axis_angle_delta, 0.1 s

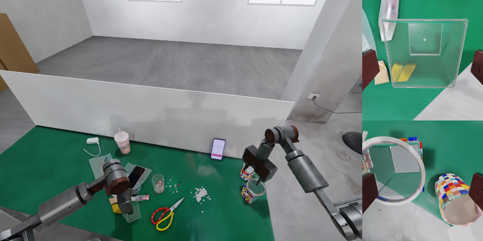R 539 -364 150, 0 0 -100, 90 45 0, 83. L 414 245 120, 0 0 -100, -93 -37 0, 84. Base. Camera 59 -2 950, 75 0 -66, 0 -100 0

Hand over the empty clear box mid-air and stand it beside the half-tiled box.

right position: 0.0 0.0 0.0; rotation: -0.09 0.97 -0.22 0.1; gripper: 8.4
left position: 0.0 0.4 -0.9; rotation: 0.96 -0.25 -0.16 0.3
base: 0.0 0.0 0.0
